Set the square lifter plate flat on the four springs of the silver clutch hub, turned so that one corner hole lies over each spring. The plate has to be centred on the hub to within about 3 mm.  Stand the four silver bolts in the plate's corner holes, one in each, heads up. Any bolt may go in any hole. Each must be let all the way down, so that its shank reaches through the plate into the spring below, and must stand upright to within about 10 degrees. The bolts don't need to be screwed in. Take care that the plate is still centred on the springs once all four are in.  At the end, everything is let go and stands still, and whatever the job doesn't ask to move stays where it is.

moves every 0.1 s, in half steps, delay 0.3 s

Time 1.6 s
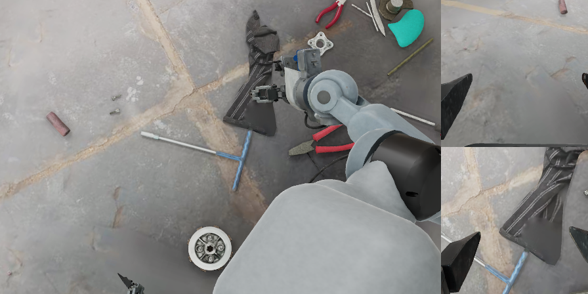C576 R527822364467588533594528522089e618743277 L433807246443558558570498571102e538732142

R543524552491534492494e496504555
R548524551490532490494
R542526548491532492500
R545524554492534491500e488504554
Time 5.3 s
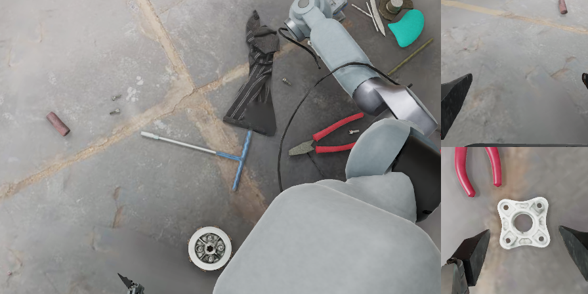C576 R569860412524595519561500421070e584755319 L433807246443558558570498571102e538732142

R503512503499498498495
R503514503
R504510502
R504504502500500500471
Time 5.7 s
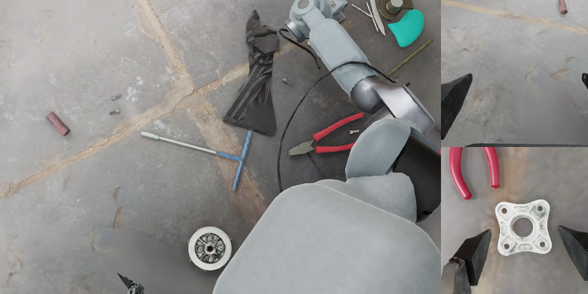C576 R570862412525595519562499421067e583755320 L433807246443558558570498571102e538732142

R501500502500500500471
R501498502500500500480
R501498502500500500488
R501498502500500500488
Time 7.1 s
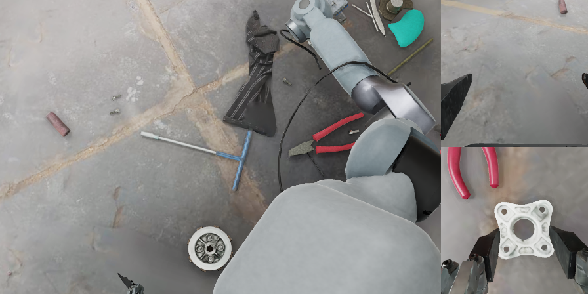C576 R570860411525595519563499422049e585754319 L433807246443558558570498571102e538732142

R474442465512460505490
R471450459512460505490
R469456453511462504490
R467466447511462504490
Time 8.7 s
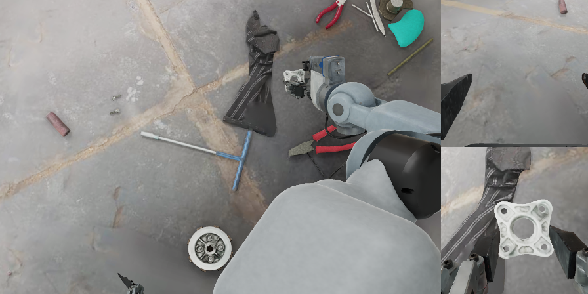C576 R547838374473583548596518523049e630728292 L433807246443558558570498571102e538732142

R468502433507462502490
R466502434507460502490
R467502432507460502490
R468502433507462502490e504488515
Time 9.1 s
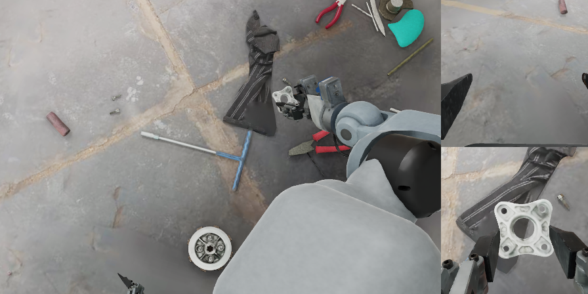C576 R540838361458580544585517550049e634722295 L433807246443558558570498571102e538732142

R470504432506462501490e501490514
R471504433506462501490
R469502435507462499490
R466502434507462499490
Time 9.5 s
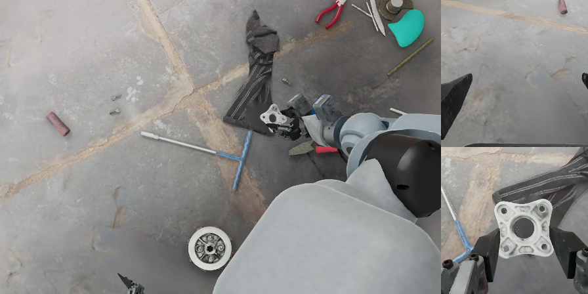C576 R532838348445576534567515573049e635718300 L433807246443558558570498571102e538732142

R464500434506462501490
R461498434506462498490
R461498434506460498490
R458496431506460498490
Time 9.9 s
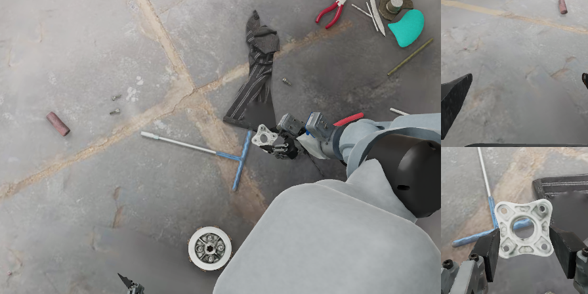C576 R526838335438575522544509589049e634717305 L433807246443558558570498571102e538732142

R462498433506462498490
R460496429505462496490
R462498433506462495490
R460496432506464495490
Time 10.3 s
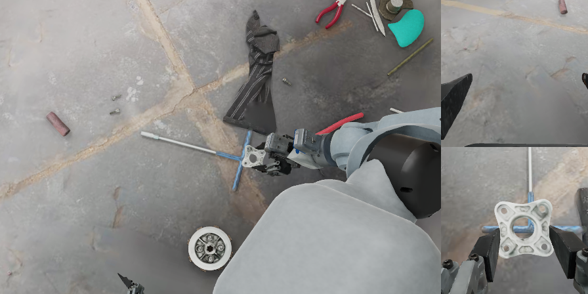C576 R519839322436576508517503599049e632717313 L433807246443558558570498571102e538732142

R461496431505464493490
R458494431505464493490
R458494434506464492490
R460494432506464492490
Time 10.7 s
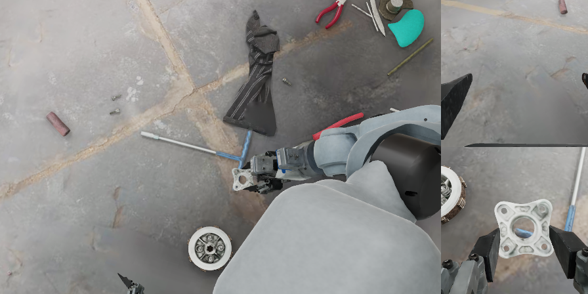C576 R512839309440580495490498599049e627721318 L433807246443558558570498571102e538732142

R455494430504466492490
R457498429505466491490
R457498432507466489490
R460506429505468488490
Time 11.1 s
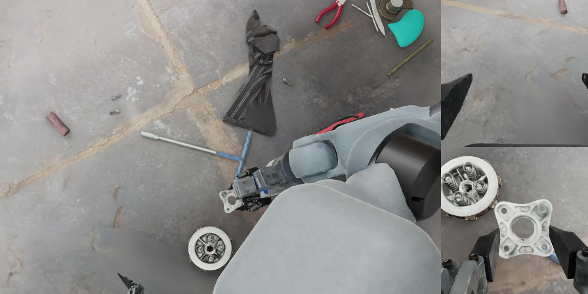C576 R505839296449585485464495593049e619728323 L433807246443558558570498571102e538732142

R458512434505468488490
R474510459502482493490
R481518471502486493490e484554425
R487530469505480488490e487568387
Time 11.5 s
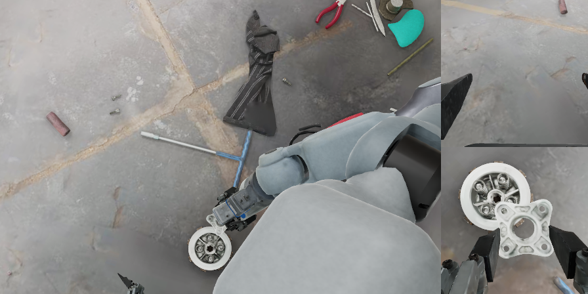C576 R498841283462590479442495581049e608739324 L433807246443558558570498571102e538732142

R486526457501486489490
R492516481501494494490
R495516488501494494490e486520467
R493518485502494496490e482522460
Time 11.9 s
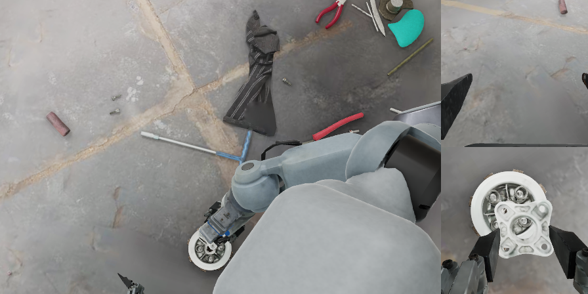C576 R494844276471593477431496572049e601750313 L433807246443558558570498571102e538732142

R491518479499496496490
R497518484499496496490
R495514488500496497490e490514466
R497512487500496497490e493516454
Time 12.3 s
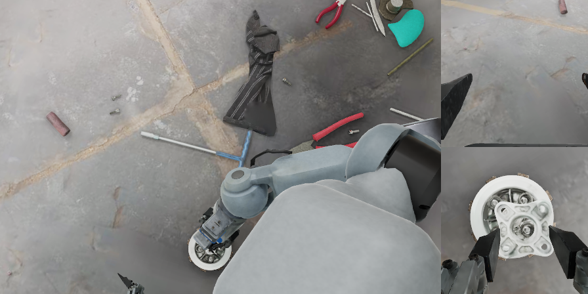C576 R492848273475594477428498569049e597754307 L433807246443558558570498571102e538732142

R497512484500498497490
R498512488500496497490
R500508490e495510463
R496502495e499508462
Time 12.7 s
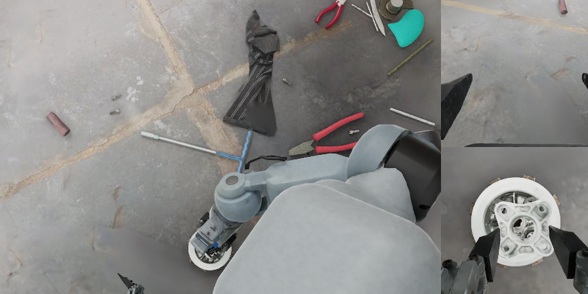C576 R491851272478595478426499567049e595757302 L433807246443558558570498571102e538732142

R502500490
R502502496
R501502494
R501500494
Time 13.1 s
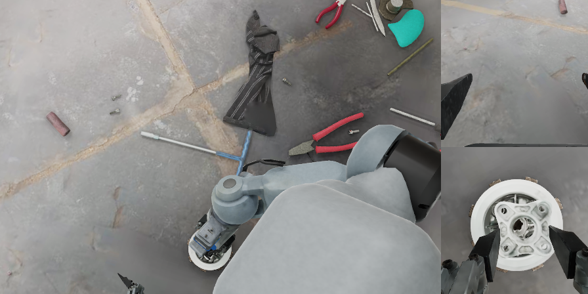C576 R491852271479595477425499566049e594758297 L433807246443558558570498571102e538732142

R500500497
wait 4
R505502496
R509504492500500497490
R506504492e504504461
R503502495e503504453
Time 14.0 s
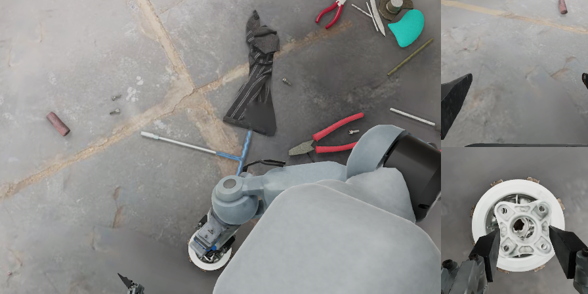C576 R491852270479595477425499566049e594758296 L433807246443558558570498571102e538732142

R502504496
R503506503
R498504501e501502473
R498504501e499502467
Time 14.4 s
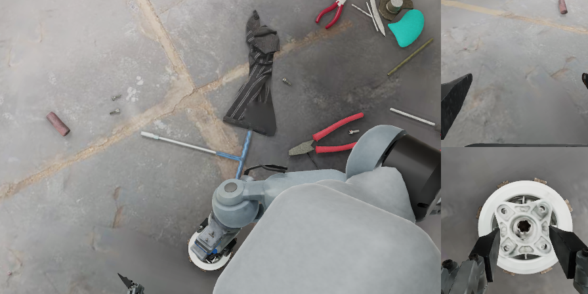C576 R492852269481595477424500565049e594759290 L433807246443558558570498571102e538732142

R500506497
R501506502
hold
hold
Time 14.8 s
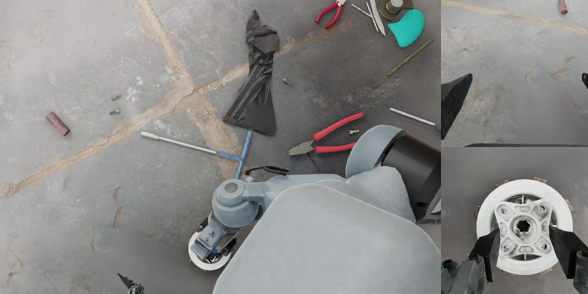C576 R492853269480595477424500565049e594759287 L433807246443558558570498571102e538732142

hold
R501500502502500499515
R501500502502500499515
R500500500500500500512
hold
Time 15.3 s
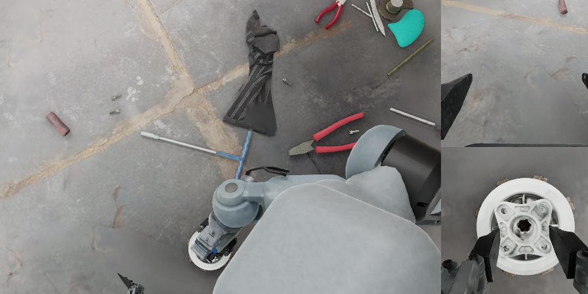C576 R492854269481595477425500566050e594759286 L433807246443558558570498571102e538732142

hold
hold
hold
R500482503
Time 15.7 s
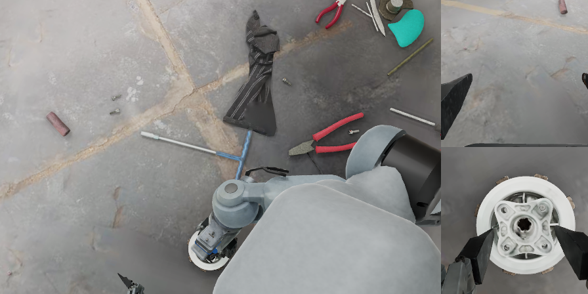C576 R493854269481596478424500566063e594759286 L433807246443558558570498571102e538732142

R501466504
R502456506
R505454506e516492482
R504472505e512496477
R499488498
hold
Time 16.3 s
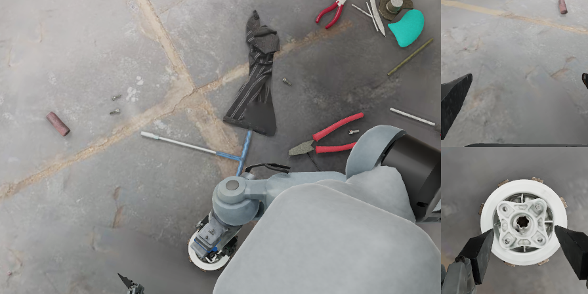C576 R493848270481596478424501566063e595758287 L433807246443558558570498571102e538732142

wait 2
R506482513485494507500
R512464527473488514500
R521472563472488513500
R524478563468488508500
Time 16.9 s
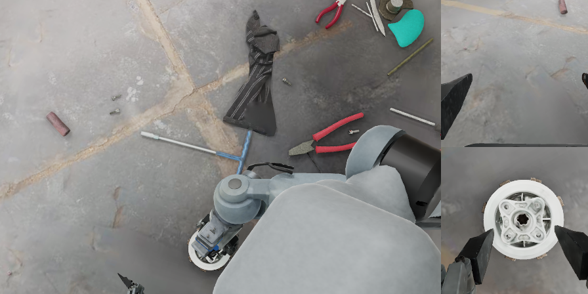C576 R493844269480594474424502565063e597758286 L433807246443558558570498571102e538732142

R527494576470490504500
R528500578469490500500e485486601
R531506578471492493495e474484613
R532510583475490489495
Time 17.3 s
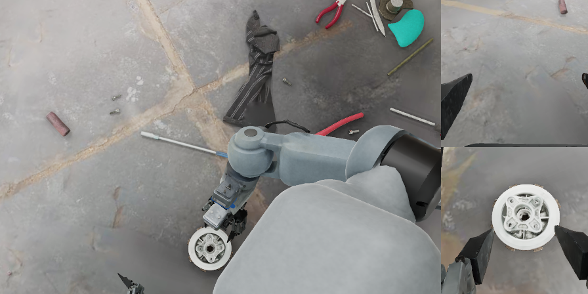C576 R497838278476583450417509555063e600755296 L433807246443558558570498571102e538732142

R530508574477492485495
R528508575481496480500e449484583
R527506574484498477500e453466604
R534510576488498473500
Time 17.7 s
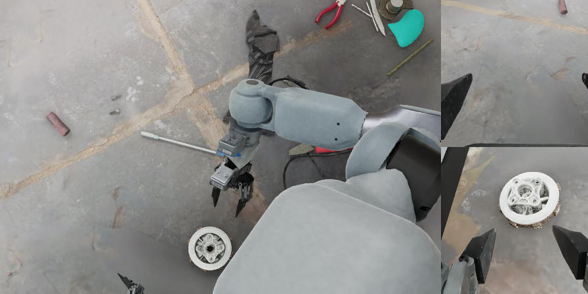C576 R503837291483571431414524545059e594753314 L433807246443558558570498571102e538732142

R534510573493502470500
R534508576496504467500e448442595
R534506576502506465500e451442585
R535510580508508462500
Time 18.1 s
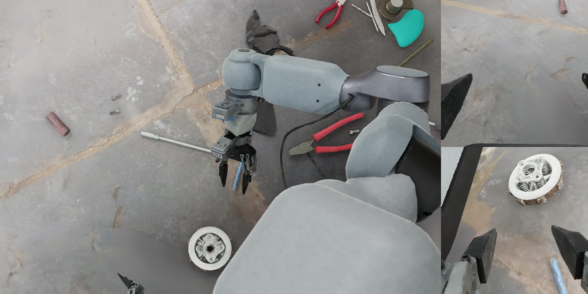C576 R508837305495563423419542540057e584747332 L433807246443558558570498571102e538732142

R531506573509512464495
R530504571512514464495
R530502571516516466495
R526500566517516468500
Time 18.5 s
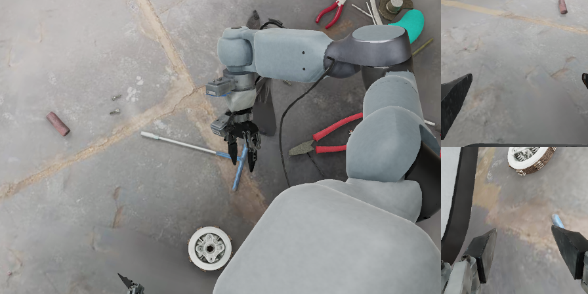C576 R514838318506563423434560544057e575737347 L433807246443558558570498571102e538732142

R525500562520516471500e491460530
R523502559521518472500e494458531
R526500556522518474500
R522500552522520474500
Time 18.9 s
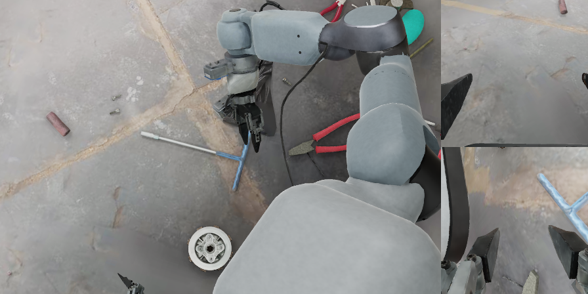C576 R519838331513569429456568558051e572731353 L433807246443558558570498571102e538732142

R519500552524520475500
R518500550526520478500e503460523
R518498547525520480495e453388562
R525498549526518478495
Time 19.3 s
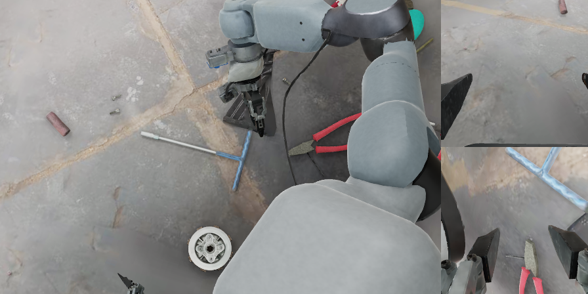C576 R524838343518576438479564574051e571724358 L433807246443558558570498571102e538732142

R537500563532522473495e385352559
R548500577537526469500e384364542
R554498588541530468500e391378525
R555494589543530470500e404400512
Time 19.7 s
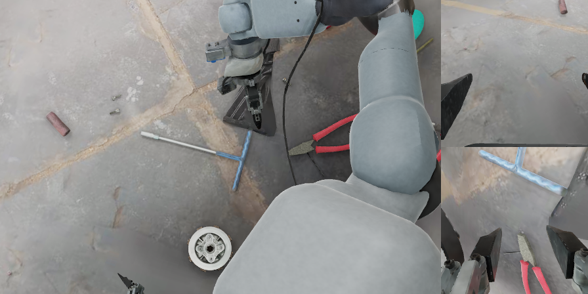C576 R523839348518582446496556583047e564710365 L433807246443558558570498571102e538732142

R549494579538526474500e424426503
R537494558529520479500
R527498545527522483500
R522500542527524486500
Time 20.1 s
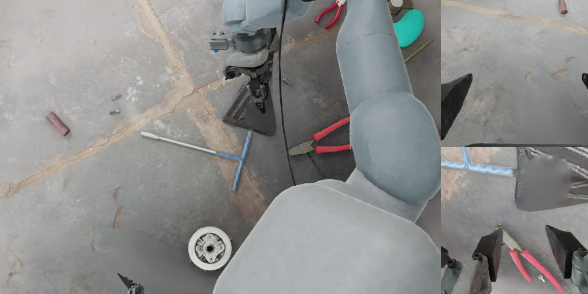C576 R529839360523589462523533592045e547691370 L433807246443558558570498571102e538732142

R522502539525524487500e469482494
R522504539525524487500e472488495
R520506543528524487500
R519508542527524488500
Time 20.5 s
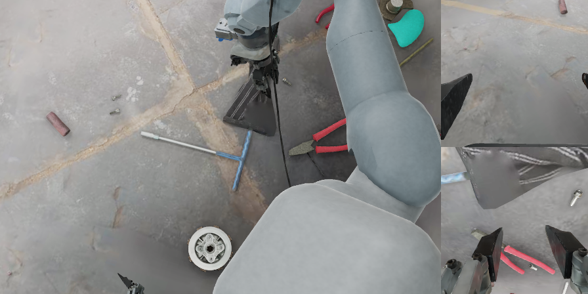C576 R534839370528593475542511590045e539685369 L433807246443558558570498571102e538732142

R514512533524524491500
R512516527522522492500e468510490
R509514521516516494500e468508490
R512512521509508495500
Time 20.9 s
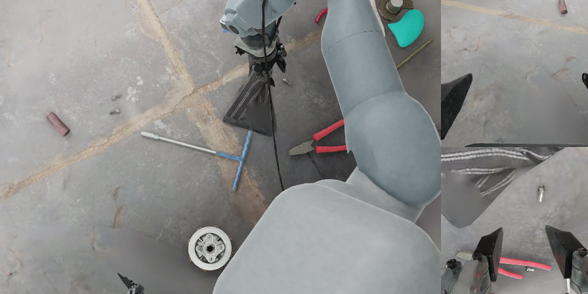C576 R538840378533594488559490580045e536684368 L433807246443558558570498571102e538732142

R512512518507508496500
R507512515507506496500
R502512512506504498500
R502512512506506501500
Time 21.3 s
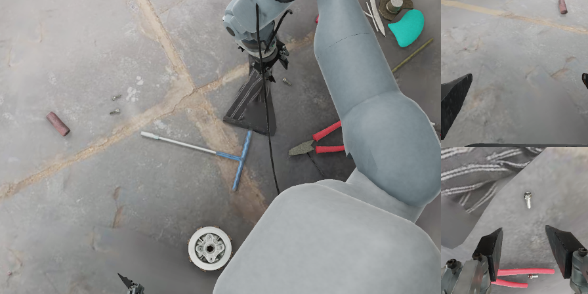C576 R539843382535593493566480572045e532686367 L433807246443558558570498571102e538732142

R503512513506506501500
R505510512504504499500
R504504507e517510504
R501500504e517504504
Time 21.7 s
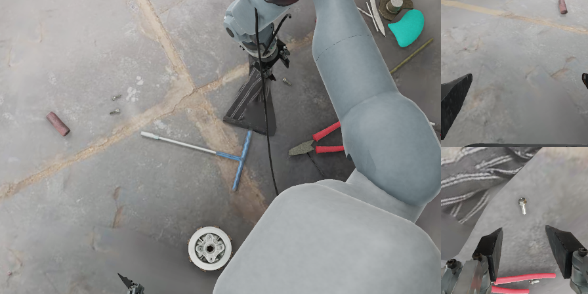C576 R540846383536593496569477569045e532688367 L433807246443558558570498571102e538732142

hold
hold
hold
hold
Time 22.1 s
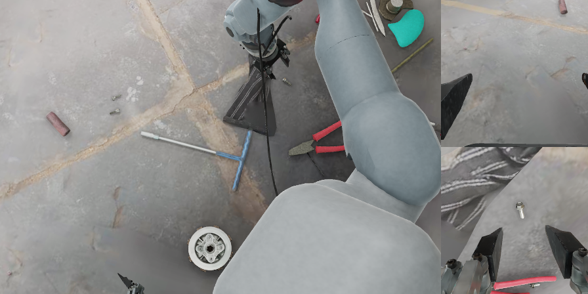C576 R540847385536593497570476567045e533690367 L433807246443558558570498571102e538732142

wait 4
R510526502500492500492
R517548502500484500492
R513540497500486500494
R506530501500488500491
R504530505500488500492
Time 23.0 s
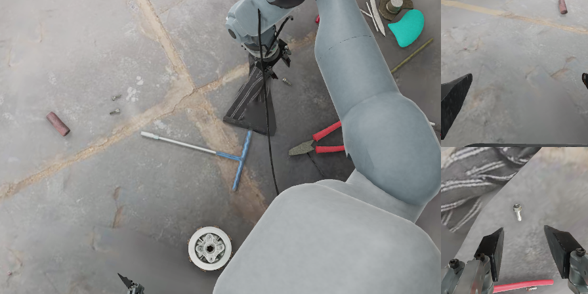C576 R542850385536593498567476570040e533692367 L433807246443558558570498571102e538732142

R506530501500490500495
R504524502501492502500
R501514502
R500512500
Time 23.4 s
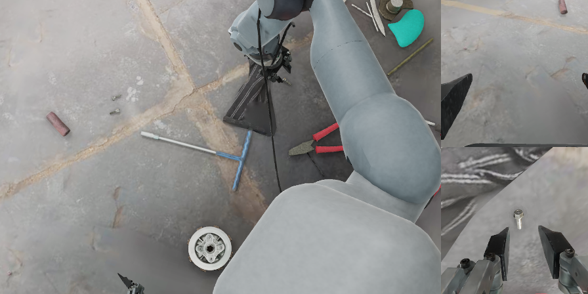C576 R544857385536593501560476576030e532698365 L433807246443558558570498571102e538732142

R496514501
R493516501
R492516499
R494512499500500500489
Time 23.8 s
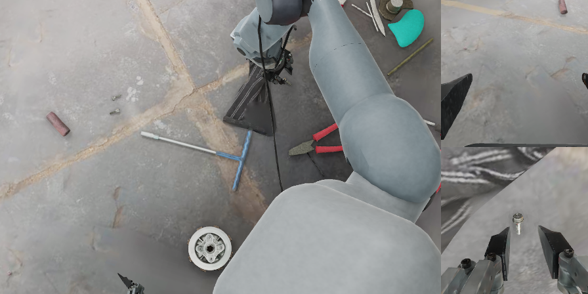C576 R545860385536593502559475577030e531701364 L433807246443558558570498571102e538732142

R496510498500500500489
R493506498500500500490
R493506498500500500495
R493504498500500500488
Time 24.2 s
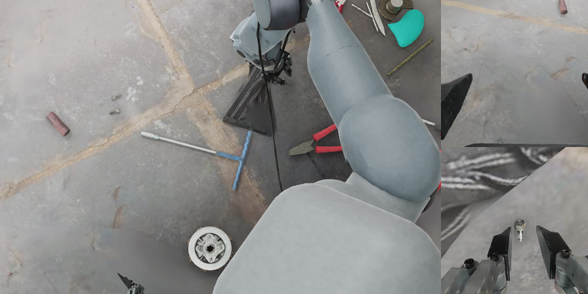C576 R545862385537593503558475577024e531704363 L433807246443558558570498571102e538732142

R494502499498500501490
R494500499498500501494
R494500499
hold
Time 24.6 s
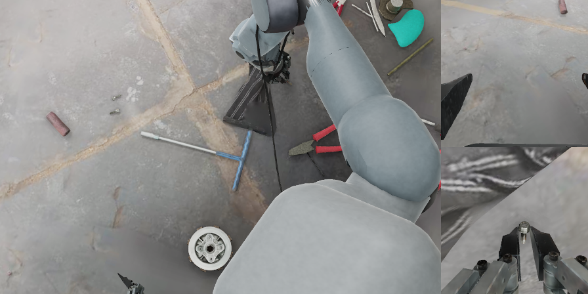C576 R545863385537593503558475578012e530705363 L433807246443558558570498571102e538732142

hold
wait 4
R497472497500498503490
R496444493495496504490
R496432480489490509490
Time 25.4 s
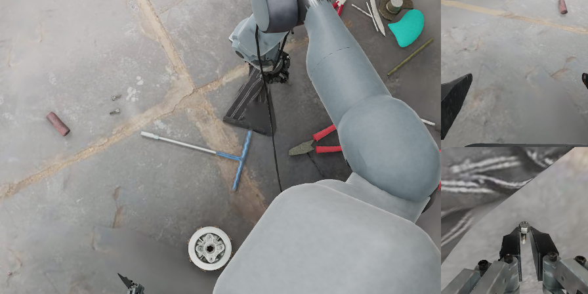C576 R545863385537593502558475578011e531704363 L433807246443558558570498571102e538732142

R493438467483486514490
R490442454479484515490
R487444453482484515490
R482452447483484517490
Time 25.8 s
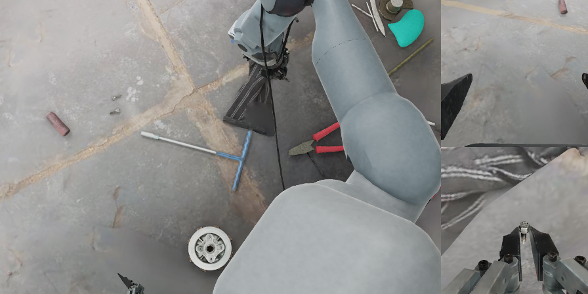C576 R542853383531595500554483582011e533693366 L433807246443558558570498571102e538732142

R480458441481482518490
R479470437483482520490e515462503
R478478435484484518490e514472501
R480486431486482517490
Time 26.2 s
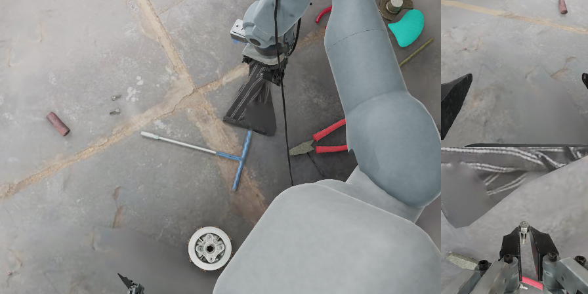C576 R538843374520598490544500590011e539681369 L433807246443558558570498571102e538732142

R475492432485482520490
R474496431485484520490
R475498432488484520490
R473498429488482523490e529510504
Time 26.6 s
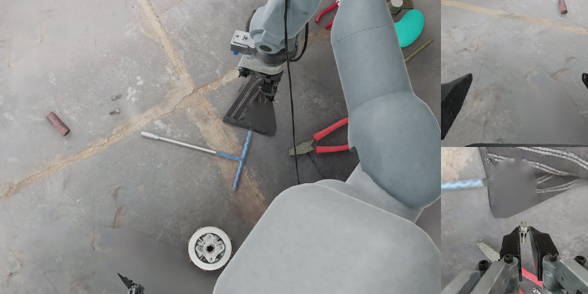C576 R531839361507598481530516594011e542676370 L433807246443558558570498571102e538732142

R476500427487484521490e531514506
R475500429488486520490
R471500430489484522490
R473500429489484525490
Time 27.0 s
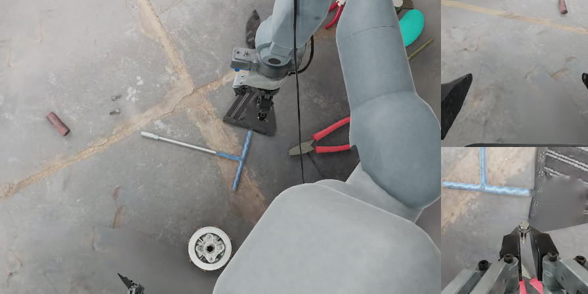C576 R525838348495596473513528595011e545677370 L433807246443558558570498571102e538732142

R478500430491484523490
R478500430491484523490e520526502
R474500431492484525490e521530501
R474500434495486525490
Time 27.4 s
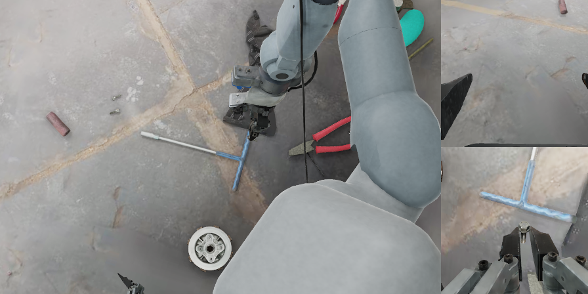C576 R518838335482592465496535594011e547680371 L433807246443558558570498571102e538732142

R472500432495486525490
R474500431494486524490
R474500431495486525490
R472500432496486527490e506542495
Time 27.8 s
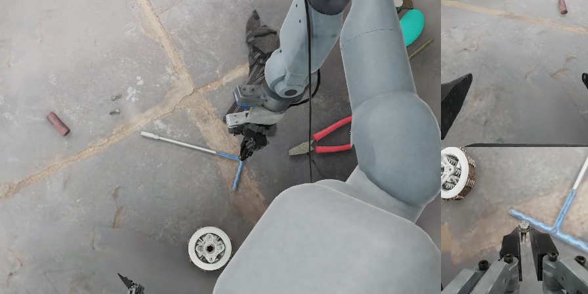C576 R511838322470586458478537590011e549686370 L433807246443558558570498571102e538732142

R474500431496488527490e508544494
R471500436496490527490
R473502436498488525490
R472502438499488527490
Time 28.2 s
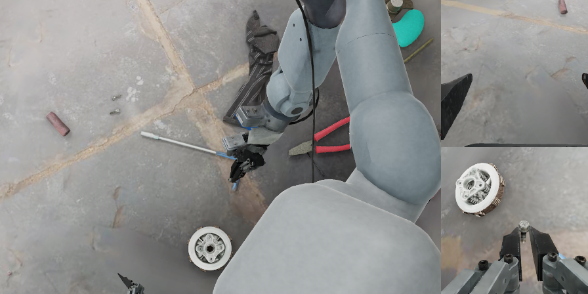C576 R505838308459577451461533586011e547693369 L433807246443558558570498571102e538732142

R472502438500490528490e520554486
R472504438500490528490e530558486
R470502442500494528490
R470504442502494527490
